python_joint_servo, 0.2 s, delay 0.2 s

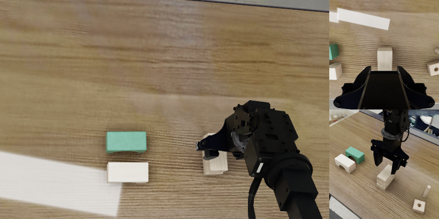R joints -5 1 37 1 52 -6, 245 -21 74, -2 1 -100, 0 -100 -1, 43. Camera 150 199 725, 23 -20 -95, -4 -98 19
arm.servo_j([-0.096, 0.020, 0.648, 0.024, 0.912, -0.112])
arm.gripper.move(0.043)

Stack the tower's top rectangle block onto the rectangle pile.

arm.servo_j([-0.097, -0.076, 0.574, 0.024, 1.061, -0.110])
arm.gripper.move(0.044)
